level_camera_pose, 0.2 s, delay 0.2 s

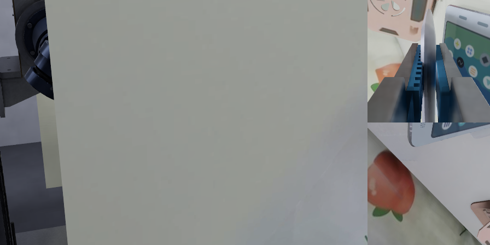R 241 530 1213, 46 86 22, -84 35 41, 92. L -18 648 1732, 53 48 70, -28 88 -39, 7. Camera 742, 0 37 93, 100 0 0
R560632553546586522416535541092 L495662683553548570472588461007

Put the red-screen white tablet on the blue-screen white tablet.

L495666683553547570472588462000
